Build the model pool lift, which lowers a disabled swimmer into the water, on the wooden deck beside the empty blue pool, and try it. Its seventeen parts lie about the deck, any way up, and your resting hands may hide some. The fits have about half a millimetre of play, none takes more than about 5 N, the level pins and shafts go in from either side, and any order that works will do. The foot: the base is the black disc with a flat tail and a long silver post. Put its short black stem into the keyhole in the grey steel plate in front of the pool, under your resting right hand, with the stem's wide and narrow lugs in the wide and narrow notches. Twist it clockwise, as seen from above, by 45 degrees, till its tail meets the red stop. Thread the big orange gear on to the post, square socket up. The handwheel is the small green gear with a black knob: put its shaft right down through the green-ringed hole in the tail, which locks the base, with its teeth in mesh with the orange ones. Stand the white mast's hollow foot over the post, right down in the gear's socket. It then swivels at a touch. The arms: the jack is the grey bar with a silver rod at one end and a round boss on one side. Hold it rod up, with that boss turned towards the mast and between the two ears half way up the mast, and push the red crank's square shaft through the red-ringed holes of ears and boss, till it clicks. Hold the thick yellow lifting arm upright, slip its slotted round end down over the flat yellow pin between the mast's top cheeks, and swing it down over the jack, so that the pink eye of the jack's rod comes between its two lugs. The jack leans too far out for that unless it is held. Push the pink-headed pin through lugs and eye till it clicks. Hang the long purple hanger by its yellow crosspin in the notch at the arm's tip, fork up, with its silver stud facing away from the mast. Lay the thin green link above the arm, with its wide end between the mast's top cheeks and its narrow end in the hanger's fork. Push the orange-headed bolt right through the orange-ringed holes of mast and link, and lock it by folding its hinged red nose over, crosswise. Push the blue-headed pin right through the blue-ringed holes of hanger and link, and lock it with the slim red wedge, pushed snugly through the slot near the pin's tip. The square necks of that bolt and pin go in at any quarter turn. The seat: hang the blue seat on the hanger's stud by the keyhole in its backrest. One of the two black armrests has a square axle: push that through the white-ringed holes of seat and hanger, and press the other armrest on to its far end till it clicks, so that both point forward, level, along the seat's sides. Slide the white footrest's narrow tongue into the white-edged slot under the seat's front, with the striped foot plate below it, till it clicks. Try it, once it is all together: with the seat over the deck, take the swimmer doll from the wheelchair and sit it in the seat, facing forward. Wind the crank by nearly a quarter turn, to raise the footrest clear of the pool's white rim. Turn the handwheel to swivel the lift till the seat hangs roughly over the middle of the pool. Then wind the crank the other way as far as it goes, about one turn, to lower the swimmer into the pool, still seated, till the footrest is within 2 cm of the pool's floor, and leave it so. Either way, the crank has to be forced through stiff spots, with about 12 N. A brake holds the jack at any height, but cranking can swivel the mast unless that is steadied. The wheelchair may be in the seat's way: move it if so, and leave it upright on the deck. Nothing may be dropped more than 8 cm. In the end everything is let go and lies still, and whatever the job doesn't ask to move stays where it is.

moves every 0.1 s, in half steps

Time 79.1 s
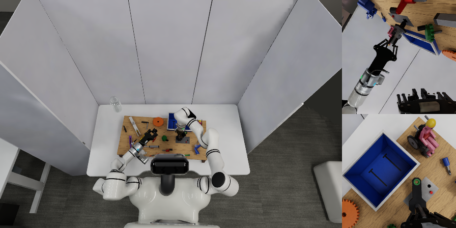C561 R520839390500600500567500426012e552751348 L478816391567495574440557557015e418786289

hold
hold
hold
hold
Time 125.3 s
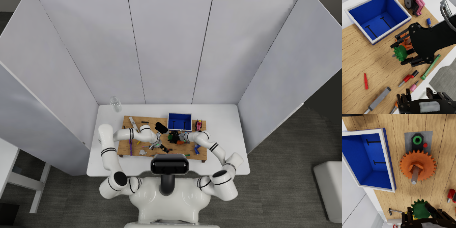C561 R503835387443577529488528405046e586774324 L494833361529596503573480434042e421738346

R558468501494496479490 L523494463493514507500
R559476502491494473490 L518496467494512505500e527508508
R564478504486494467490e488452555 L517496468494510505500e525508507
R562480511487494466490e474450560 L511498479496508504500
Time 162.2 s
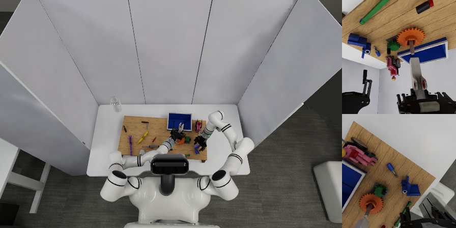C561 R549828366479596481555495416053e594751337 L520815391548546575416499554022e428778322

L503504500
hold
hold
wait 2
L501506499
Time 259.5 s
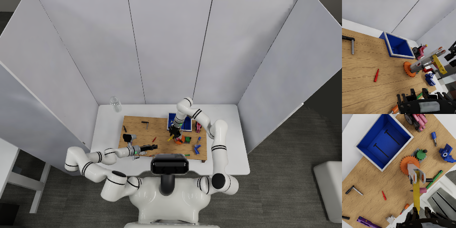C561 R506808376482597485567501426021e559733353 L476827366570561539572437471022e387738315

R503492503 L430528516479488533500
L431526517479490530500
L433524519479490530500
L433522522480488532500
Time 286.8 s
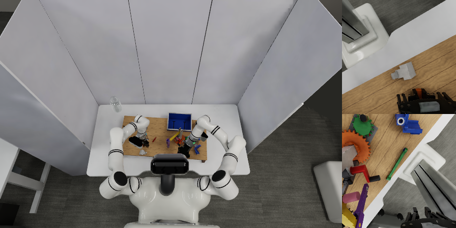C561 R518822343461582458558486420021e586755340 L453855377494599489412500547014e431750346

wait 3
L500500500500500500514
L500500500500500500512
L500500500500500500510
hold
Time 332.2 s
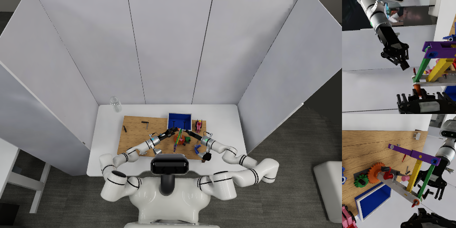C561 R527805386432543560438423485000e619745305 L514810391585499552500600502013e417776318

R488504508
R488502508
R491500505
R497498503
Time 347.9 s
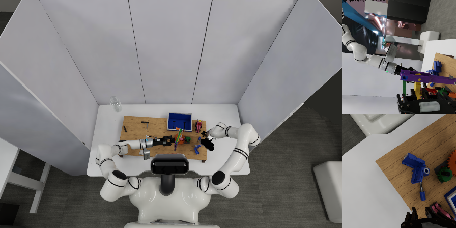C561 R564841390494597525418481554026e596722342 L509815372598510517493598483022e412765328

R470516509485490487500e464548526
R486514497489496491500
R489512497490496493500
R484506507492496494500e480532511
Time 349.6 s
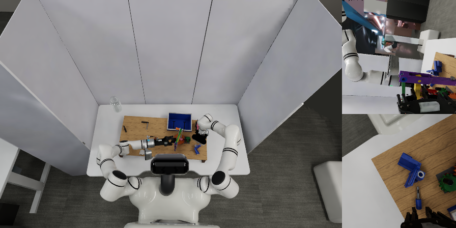C561 R558848393505599511412500548026e582739348 L512815372598511518492598483022e413766328

R499524501 L513502505
R501522501 L511502506
R501518501 L510502507
R500514500e496522496 L508502506
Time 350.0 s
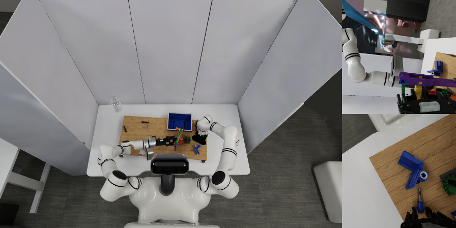C561 R558852393505599511412499548026e581742348 L514816373598511518492598483022e415767328

R499512501e497522494 L507500504501498499500
R501514499 L508500506
R500512500 L507502504
R499508501 L504502504
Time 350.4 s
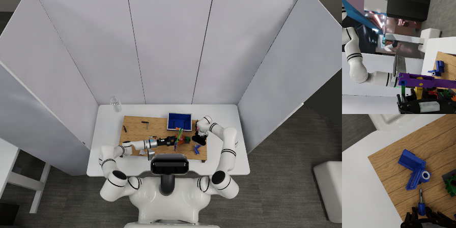C561 R559854393506599511412500548026e581745347 L516816373598510519493598484022e416767328

R499504501500500500489 L504500504500500500491
R499504501500500500489 L504500504500500500491
R499502501500500500478 L503498503500500500481
R499500501500500500484 L500498503500498500486
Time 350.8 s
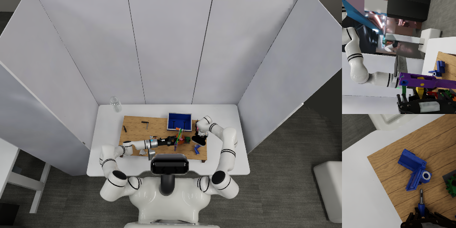C561 R559855393506599510412500548013e580746347 L517816373598510519493598484012e416768328

R499500501500500500487 L498500504499498501489
R499500501500500500487 L496500504499500501489
R499500501500500500487 L497500503500500500489
L499500501
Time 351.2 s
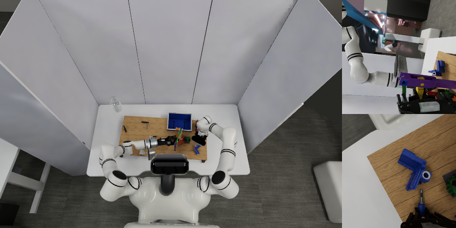C561 R559855394506599510412500548013e580746347 L516816373598510519493598483012e416767328

hold
hold
hold
R499470499
R496442496500504500490
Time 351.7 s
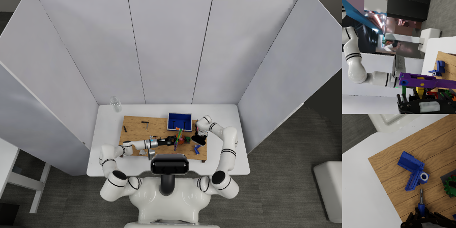C561 R558851393506599510412500548013e581743347 L516816373598510519493598483012e416767328

R489434488501518501490
R482444475501530501490
R479454468501534501490
R478458471501534501490
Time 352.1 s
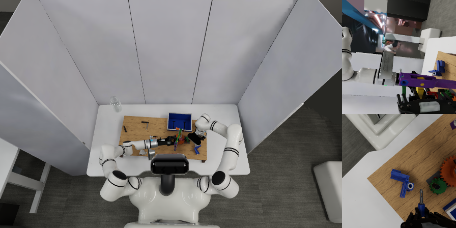C561 R553841387506599509426498567013e584736348 L516816373598510519493598483012e416767328

R477460469501532501490
R477460469501532501490
R477460469500532503490e507486499
R477460469500534503490e504490499
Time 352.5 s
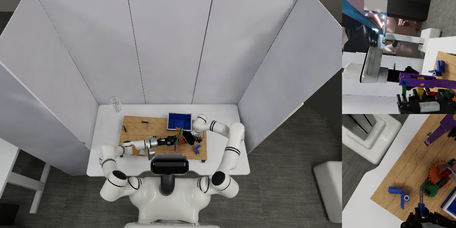C561 R547833380506600508446497584013e585731348 L516816373598510519493598483012e416767328

R479462465500534500490
R479462465501534501490
R474460467500534503490
R477460467500534503490
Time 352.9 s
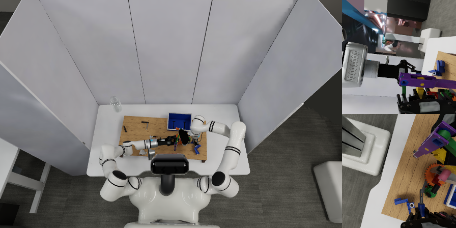C561 R542825373506600506471496596013e584728348 L516816373598510519493598483012e416767328

R473460468500532503490
R477462467500532503490
R476462468501534501490
R477462467501534501490
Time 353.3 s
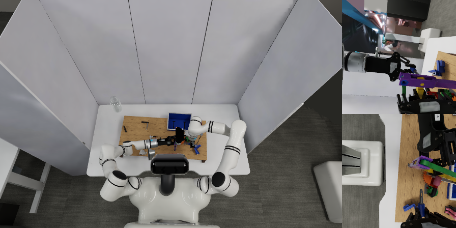C561 R537817366505600504498496600013e583724349 L516816373598510519493598483012e416767328

R474462467500532503490e490492504
R474462467500532503490e490492504
R476466465499532501490
R474464467499530501490
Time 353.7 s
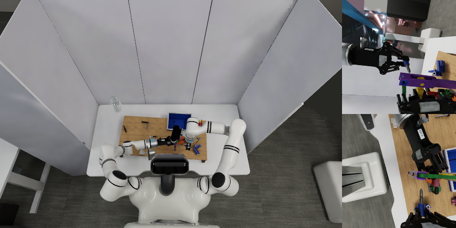C561 R531810359504600503524496597013e580721350 L516816373598510519493598483012e416767328

R481478482501518501490
R486490497
R490496501500502500490
R490498501
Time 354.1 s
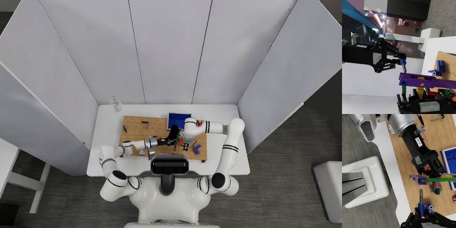C561 R528808358503600503529496596013e578720350 L516816373598510519493598483012e416767328

R490498501500504500490
R493498501
hold
hold
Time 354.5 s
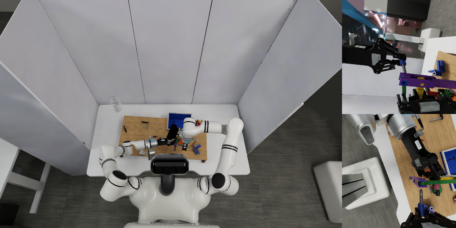C561 R527807358503600503530496595013e577720350 L516816373598510519493598483012e416767328

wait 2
R497498503501498504490
R497498506501496510490
R496500507501498507490
R494502508
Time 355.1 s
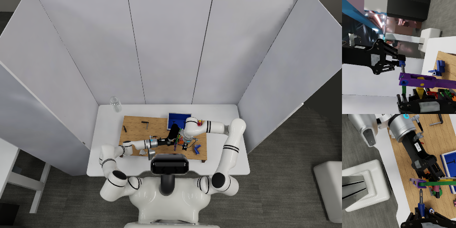C561 R526807359499600503529497596013e579720350 L516816373598510519493598483012e416767328

R490500507
R488500505
R490500504
R491502505
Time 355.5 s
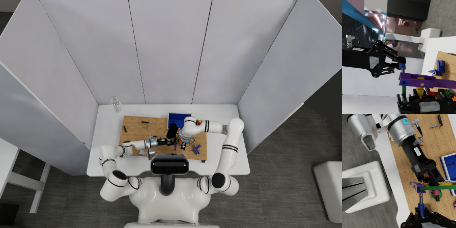C561 R523807359499600503529497596013e577720351 L516816373598510519493598483012e416767328

R491502505
R490500504
R490500504
R494502503
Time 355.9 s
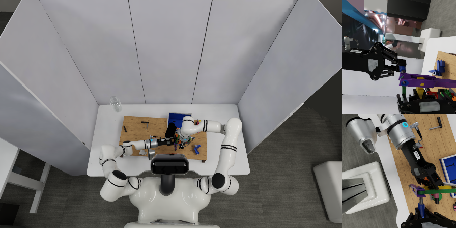C561 R522807360499600504529497596013e575720351 L516816373598510519493598483012e416767328

hold
hold
hold
R496500501
R491500503
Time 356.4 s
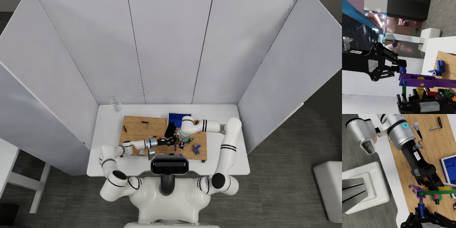C561 R521807360499600504529497596013e574720351 L516816373598510519493598483012e416767328

R489500502
R489500502
R486498502
R481498504
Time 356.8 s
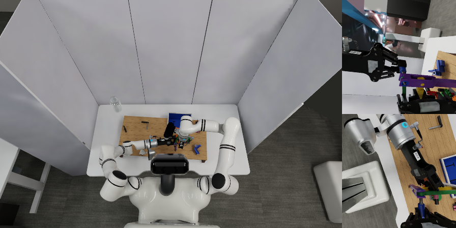C561 R520807361500600503529497596013e573720352 L516816374598510520493598483012e416767328

R483498502
R489498502
R489498502
R487498501
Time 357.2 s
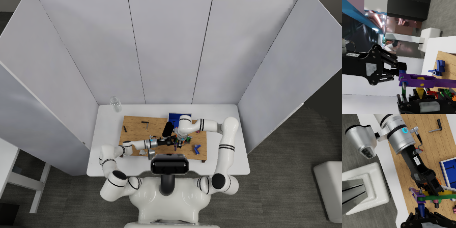C561 R518807362499600504529497596013e571720352 L516816374598510520493598483012e416767328

R489498502
R492500500
R493500501
R494500500
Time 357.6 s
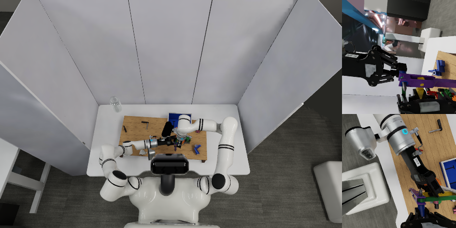C561 R518807362500600504529497596013e570720352 L516816374598510520493598483012e416767328

R494500500
R494500500
R494500500
R494500500
R494500500
R494500500500500500514 L501500499500500500514
R494500500500500500508 L501500499500500500508
R496498498500500503506 L500500500500500500506
hold
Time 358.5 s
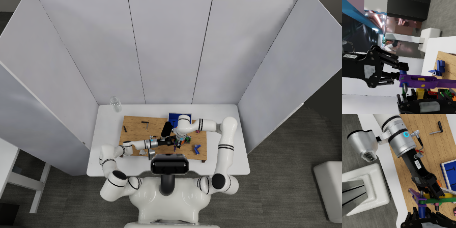C561 R517807362499600504529497596021e570720352 L516816373598510519493598483020e416767328

hold
hold
L497500500
R500498500
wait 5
R501474501 L476498495
R503452500 L452496490
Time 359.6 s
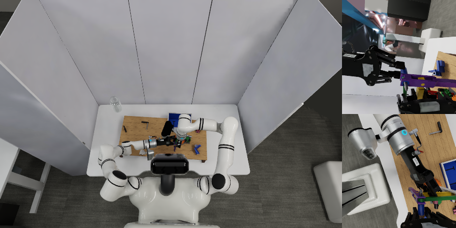C561 R517803361499600503529497596021e571719352 L513815373598510519493598483020e414767327

R520454522501498501500 L446504495490490504500
R538466541501498504500 L457510501483484505500
R541476541 L466512504486484505500
R542488543500502506500 L476512509486482505500
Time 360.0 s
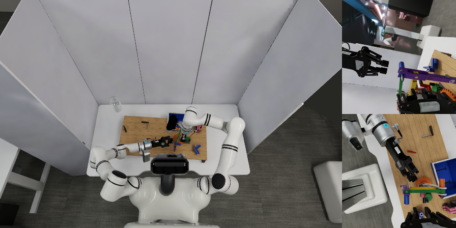C561 R523796368496600504527498596021e577716350 L506817372595515527493596473020e405764323

R546496547500498508500 L483512508483482505500
R551498551501502507500 L483514511483482505500
R548512548501500507500 L483514511483480505500
R545526548500500508500 L484514509481480506500
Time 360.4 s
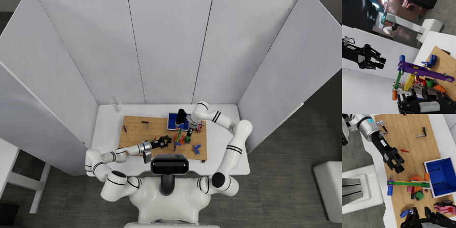C561 R532797378490599504524499597021e585718347 L503819374590521537494592461020e400763318

R544532544500502506500e526536492 L483516508481482506500
R529546531500502506500e519544496 L481516509483482505500e483506467
R519568515 L483516508483480505500e484510463
R514570512498498504500 L484516507484482507500
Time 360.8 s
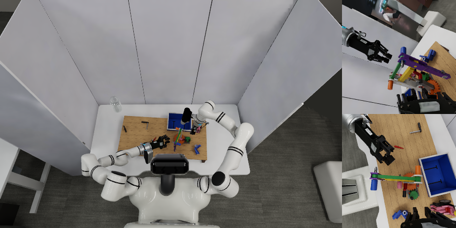C561 R538807384486599504524499597021e589726346 L500821375584530545497586449020e397763312

R507570504 L484514507481482506500
R503574500 L483514508481480506500
R499574496500500503500 L483516505481482504500
R499574499 L484518504480480505500
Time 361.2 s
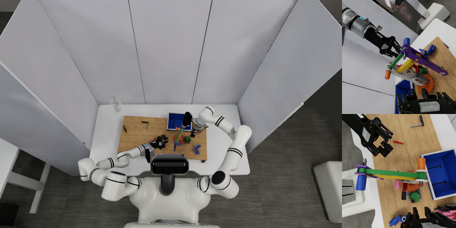C561 R538821385485599505524499597021e589734346 L497824376576539552501579439020e396765306

R500576497 L486516505480478505500
R499562496499498501500 L489514502481482504500
R497560494 L484518504480480505500
R499566499500500503500e493550490 L484516507476476506500
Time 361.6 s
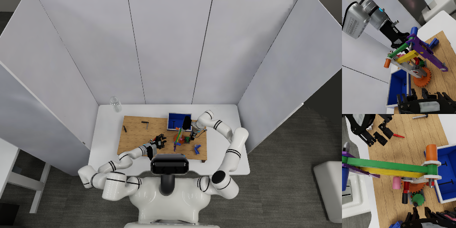C561 R538834385484599504523499597021e588741345 L494826378567549556508570429020e399771299

R499560496e493548490 L483520505473474506500
R497550494 L481520506473472506500
R496528498 L481520504473472506500
R500512497 L483518505473474506500e535522517
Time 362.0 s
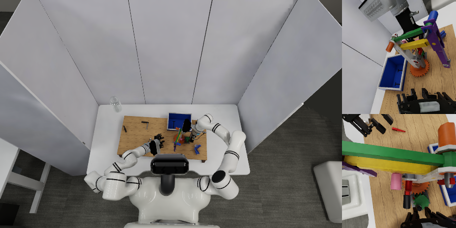C561 R538841385483598504523500597021e587747343 L489830379553563557521555419020e407779296

L483518505474474508500e531516531
L484514509477476508500
L486514508476476506500
L484514507474474508500
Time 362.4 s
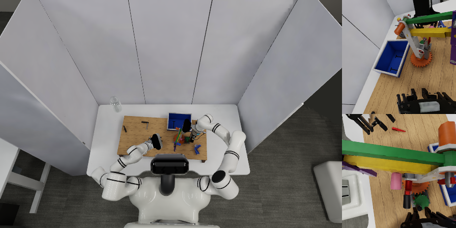C561 R538842385483598504523500597021e587747343 L485834381538576553535541416020e414781303

L486516505474474508500
L487514507474476508500
L484516507474476508500e527484565
L487514507476476506500e525478565
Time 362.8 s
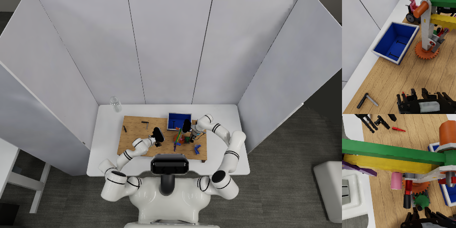C561 R538842385483598504523500597021e587748343 L481837382525587543550527418020e422780314

L483514508476476509500
L484514507474474508500
L490512504474476505500
L487512504476476506500e526468555
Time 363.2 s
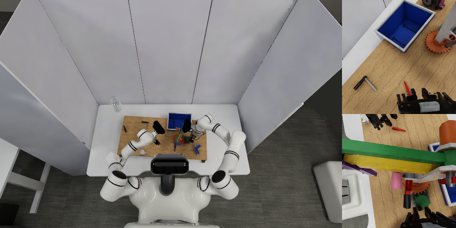C561 R538842385483598504523500597021e587748343 L477841383513594530564515425020e428776325

L487514504474476508500e526462555
L484512507474476508500
L494504505486486502500
L499504501489488502500
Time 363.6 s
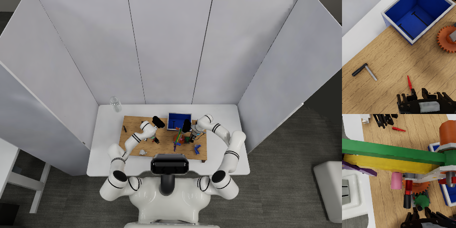C561 R538842385483598504523500597021e587748343 L474843384506598518574508433020e433770333

L493510501483484505500
L494508503484484504500e521466532
L503502500493492501500e508476520
L496500504493494501500
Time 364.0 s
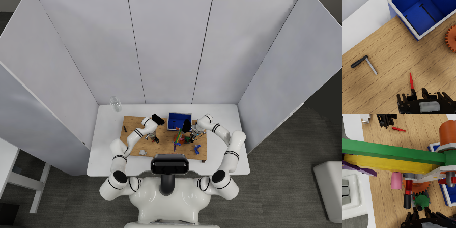C561 R538842385483598504523500597021e587748343 L472845384502600509580503440020e437766337

L494504503489490502500
L494504505489488502500
L497504503489488502500
L501504501491492503500
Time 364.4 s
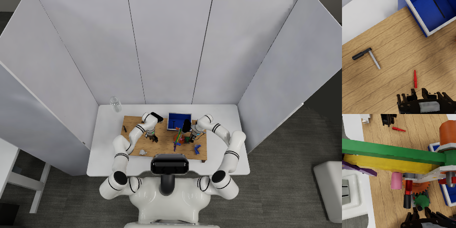C561 R538842385483598504523500597021e587748343 L470846385499600501585501447020e441762341

L506500500
L507498499
hold
hold
R497512503 L503516497
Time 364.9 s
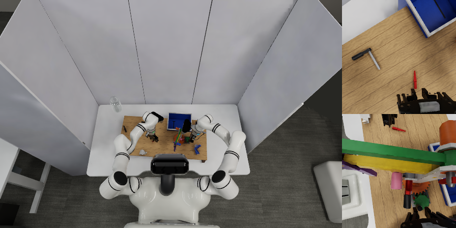C561 R538842385483598504523500597021e587748343 L470846385499600500585501447020e442761341

R494520503500498500500 L502530496
R496520501 L502528496
R497516503 L500524497500498500500
R499514501 L499520499
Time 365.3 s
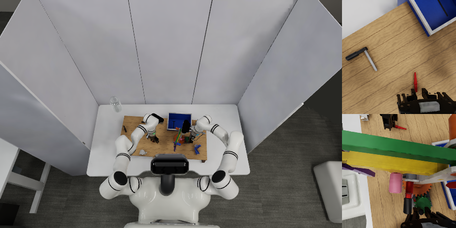C561 R537846385483598504522500598021e585750343 L471851385500600500585500448020e444762341

R500512500 L497518497
R500508500 L499514499
R501508501 L499514499
R499510501 L497512500
